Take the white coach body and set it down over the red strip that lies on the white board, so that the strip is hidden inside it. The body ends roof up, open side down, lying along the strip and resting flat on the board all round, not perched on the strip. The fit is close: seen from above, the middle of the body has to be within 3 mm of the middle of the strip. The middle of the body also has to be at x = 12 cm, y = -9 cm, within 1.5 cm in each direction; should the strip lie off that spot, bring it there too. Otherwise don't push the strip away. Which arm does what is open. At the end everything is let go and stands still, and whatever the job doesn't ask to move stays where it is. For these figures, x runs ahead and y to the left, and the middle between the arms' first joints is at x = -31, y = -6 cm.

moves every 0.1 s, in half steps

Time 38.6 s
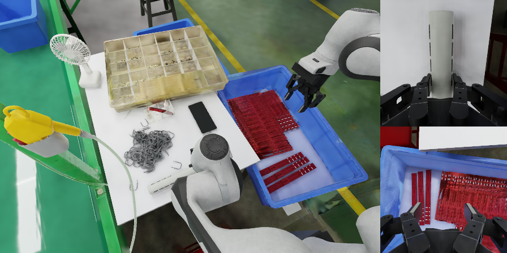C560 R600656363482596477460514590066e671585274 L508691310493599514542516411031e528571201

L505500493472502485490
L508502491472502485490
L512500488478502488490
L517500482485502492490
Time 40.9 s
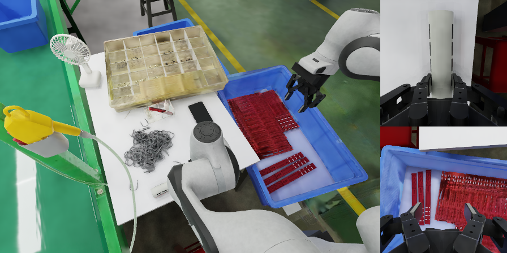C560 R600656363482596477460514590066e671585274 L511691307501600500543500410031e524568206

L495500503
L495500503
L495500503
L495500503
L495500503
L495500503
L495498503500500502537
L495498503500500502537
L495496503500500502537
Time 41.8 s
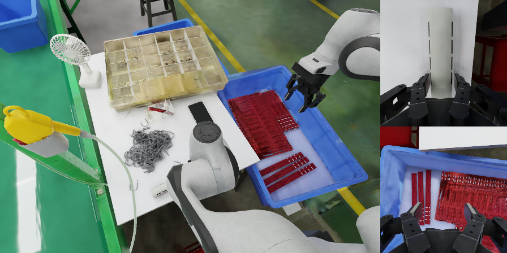C560 R600656363482596477460514590066e671585274 L510691307501600500543500410040e524568206

L501492506502500500528
L505472509502500500520
L507456509502500500511
L509428508
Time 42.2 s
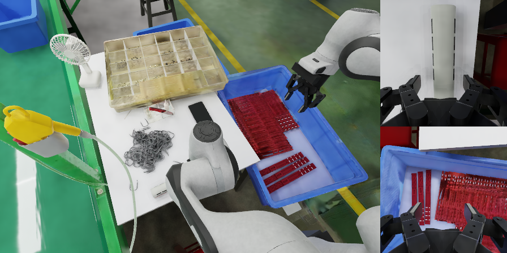C560 R600656363482596477460514590066e671585274 L509689308498600501543502410068e524567205

L512408504
L516384499499500494500
L517366495497500491500
L516396490498500489500
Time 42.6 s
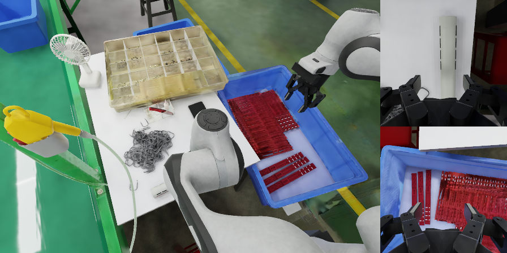C560 R600656363482596477460514590066e671585274 L509677309496600502542504409068e523563201

L516432488496500489500
L514470488495498491500
L512488490495498493500
L511492494
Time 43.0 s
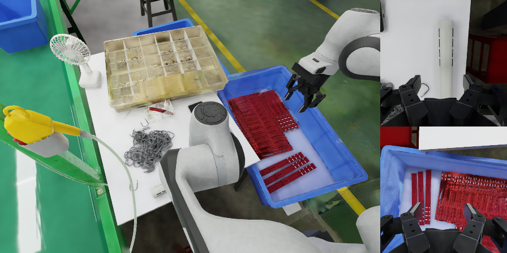C560 R600656363482596477460514590066e671585274 L509670308499600502543502410068e520559199

L513492496
L512490498
L510490500
L508492501
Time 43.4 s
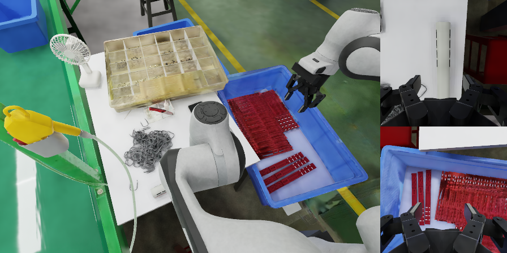C560 R600656363482596477460514590066e671585274 L510669307500600500543500410068e519558199

L504494503
L501496504
hold
L497500504
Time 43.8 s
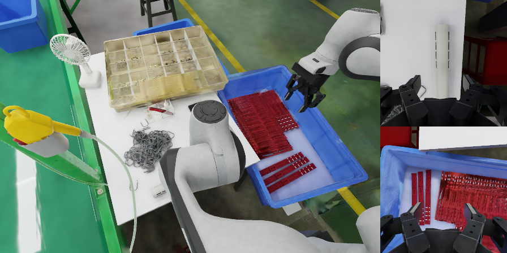C560 R600656363482596477460514590066e671585274 L511668307501600500543500410068e519557198

L497500504
L497500504
L497500504
L497502504
L497502504
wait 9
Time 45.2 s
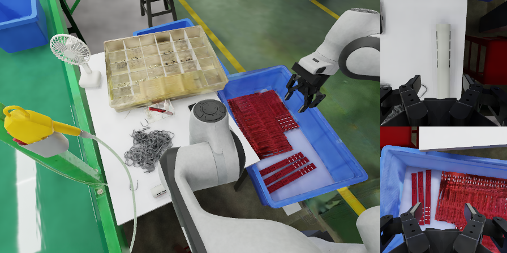C560 R600656363482596477460514590066e671585274 L510669308501600500543500410068e519558199

hold
hold
hold
hold
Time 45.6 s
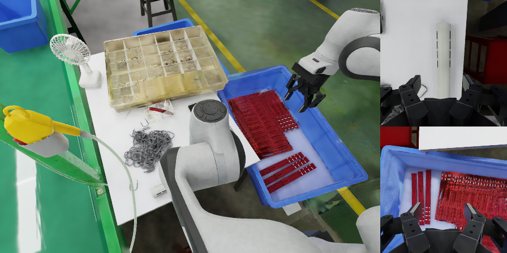C560 R600656363482596477460514590066e671585274 L510669308501600500543500410068e519558199

hold
hold
hold
hold
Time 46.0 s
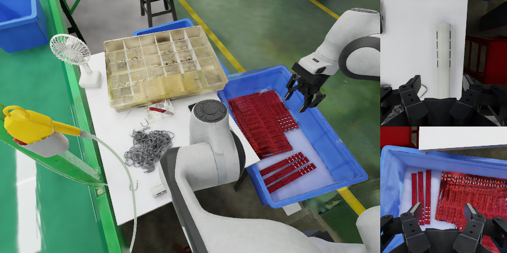C560 R600656363482596477460514590066e671585274 L510669308501600500543500410068e519558199

done
